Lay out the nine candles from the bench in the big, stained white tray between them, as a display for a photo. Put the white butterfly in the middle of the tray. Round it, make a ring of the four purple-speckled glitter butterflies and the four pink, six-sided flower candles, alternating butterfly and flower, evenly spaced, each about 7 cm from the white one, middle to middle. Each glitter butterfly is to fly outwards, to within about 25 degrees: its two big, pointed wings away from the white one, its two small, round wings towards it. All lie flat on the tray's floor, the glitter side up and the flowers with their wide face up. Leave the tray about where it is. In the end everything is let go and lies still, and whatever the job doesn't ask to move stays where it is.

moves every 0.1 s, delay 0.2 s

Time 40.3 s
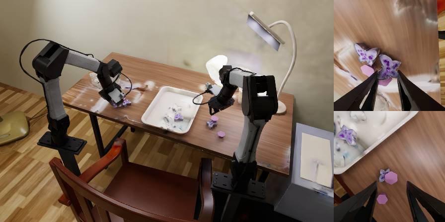C542 R564701475483596521582502557059 L437716506517597518431525432042

L500500500500500501490
L497499504
L494498509
L497483517504501497490
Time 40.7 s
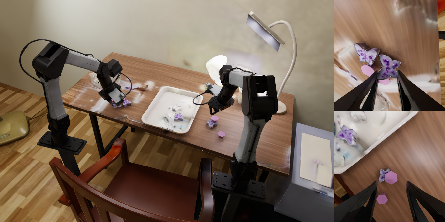C542 R564701475483596521582502557059 L437716506517597518432525431042

L501468524507501495490
L507457521506500494490
L512449514505498493490
L524453509502494492490
L535457507499490491490
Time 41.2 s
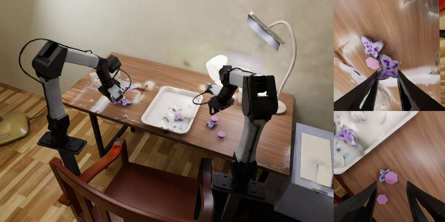C542 R564701475483596521582502557059 L437710509517597518432525431042

L538465506498489491490
L542483504494487493490
L544497502491484494490
L543502501490484495490
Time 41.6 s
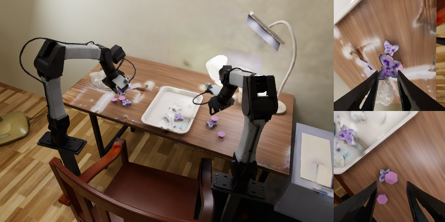C542 R564701475483596521582502557059 L445699511520596518439526425042

L544500501491483494490
L546498502491482493490
L544498501492483493490
L545499501492483493490
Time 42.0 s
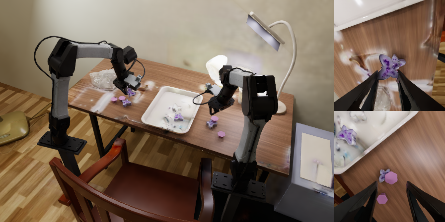C542 R564701475483596521582502557059 L458701511520597510452519415042

L546499501492483493490
L544498502492483493490
L545497502493483492490
L547495503494483491490
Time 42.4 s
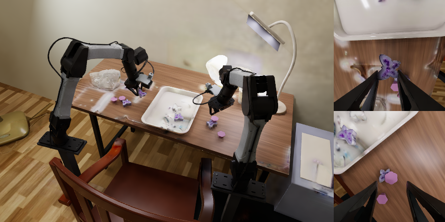C542 R564701475483596521582502557059 L472703512523597506467513407042

L547493502494483491490
L547494501494483491490
L547494502494482490490
L545495502495483491490
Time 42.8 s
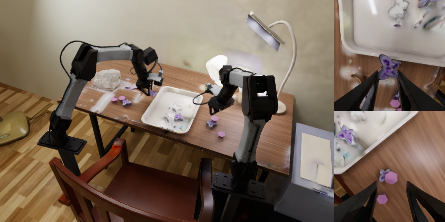C542 R564701475483596521582502557059 L486703513529596505483510402042

L546495503495482490490
L546495503496483490490
L542496503496484491490
L532496502497488493490
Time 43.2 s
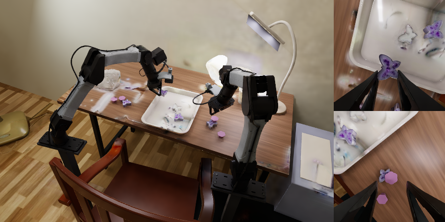C542 R564701475483596521582502557059 L500703515536593506501506400042

L525498503498487493490
L521499504499487493490
L521500506500487492490
L516504504499489495490
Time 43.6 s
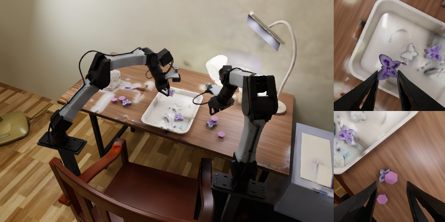C542 R564701475483596521582502557059 L509704515541591509515503401042

L508510502499492498490
L504514502500494500490
L501515502501496501490
L499513503
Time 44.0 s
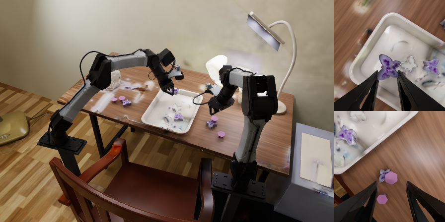C542 R564701475483596521582502557059 L514704517546588512525500403042

L498511504
L499508505
L499506505
L500503505
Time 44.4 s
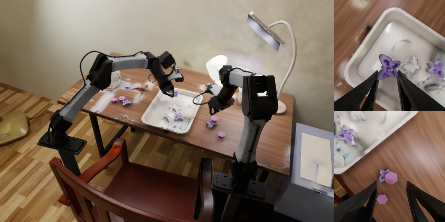C542 R564701475483596521582502557059 L514707517545588512527500404042

L500502505
L500503505
L500503505
L500503505
L500503505
L500503505
L499503504
L498503503
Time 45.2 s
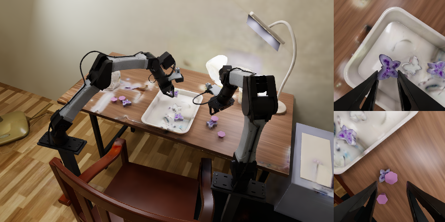C542 R564701475483596521582502557059 L514707517545588513527500404042

L498503502
L499503501
L499502501
hold
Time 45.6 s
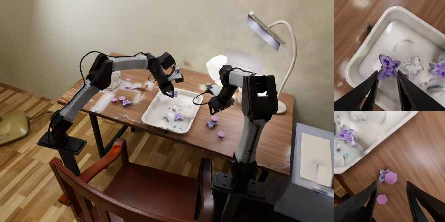C542 R564701475483596521582502557059 L514708517545588514527501404042

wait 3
R498508499500499500500 L502507498
R496515497500498500500 L504514495
R495521494499497500500 L504518493
R494522493498496500500 L504519491
R494515495499496500500 L504513492
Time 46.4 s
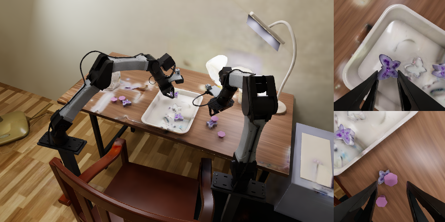C542 R564704475483596522582501557059 L514710518545588515527502404042

R494513496499497500500 L503512493
R495511499 L502512496
R496512498 L501511496
R496511498 L501512496
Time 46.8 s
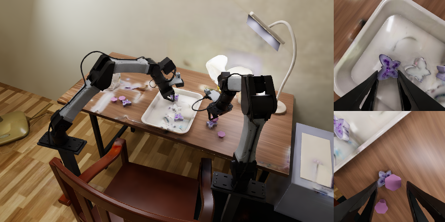C542 R563709474483596522581502558059 L515714517545588515527502404042

R496510498 L501511496
R496509499 L502510496
R498506499 L500506498
R500502500499500500500 L499502499
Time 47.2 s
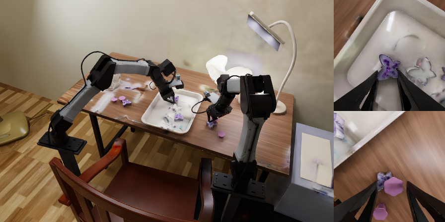C542 R563713474483596521581502558059 L515717517545588515527502404042

L499502499
hold
L499502499
L499502499
hold
R499498501
R499498501
R499498501
R499498502
R499498502
R499498502
R499498502
R499498502
R499498502501499500464 L500501499499501500515
R499498502501499500464 L500501499499501500515
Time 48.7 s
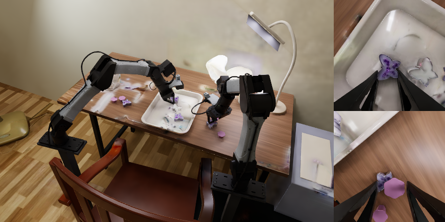C542 R563714474483596520581502558059 L515718517545588515527502404042

R499498502501499500483 L502500500500501499510
R500498502501500500492 L503497501
R499497502501500500492 L503497501
R499498502501500500492 L503497501
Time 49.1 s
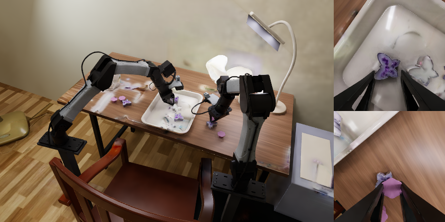C542 R563714474483596520581502558032 L514719516544589514527501404055

R499482509505499500490 L507475504503500495500
R498467515509499501490 L512452507505500492500
R497456516509499501490 L511436506505500492500
R497448515509500501490 L512422507506500491500
R493450516508500501490 L506424505505494493500
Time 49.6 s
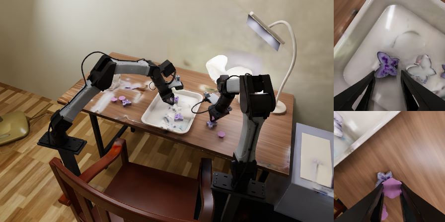C542 R563712474483597520581502558032 L514716516543589513527501404055

R489456517507500501490 L502429503505488494500
R486472517505500500490 L491452502504481497520
R486486516503500499490 L484468500503477499520
R488499514500501499490 L475475499502475501509
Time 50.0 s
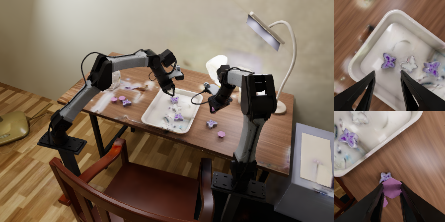C542 R561700477482596523581501559032 L513703516541590515533501406060

R490505513498502498490 L473476500502474501500
R490504514498502498490 L473474502503473500500
R489501516 L473473501503473500500
R488497518 L473470502503472499500
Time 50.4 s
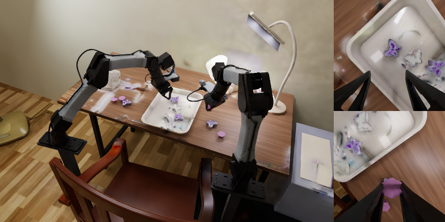C542 R557701480482596520580503560032 L504707514528594519554501416074

R488495519 L473468502503472498500
R488493521502501498490 L472467503504472498500
R488494521502501498490 L471467505504472498500
R488494521503502498490 L469468507503471497500
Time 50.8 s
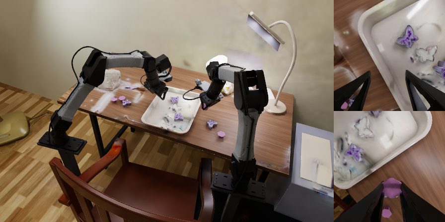C542 R552702485482597519580504560032 L494707513516596522574503432074

R488494520503502499490 L469470508503471497500
R488494520503502499490 L468471508503470497500
R488495520 L468471508503470497500
R488495519 L468472506503471496500
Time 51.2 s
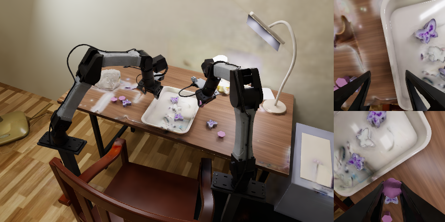C542 R548702490482597519580503560032 L484706512505597522588506454074

R487495520 L470472505503472496500
R487494520 L470473504502472496500
R487495521 L470474504502472495500
R488495520 L471476502501472495500
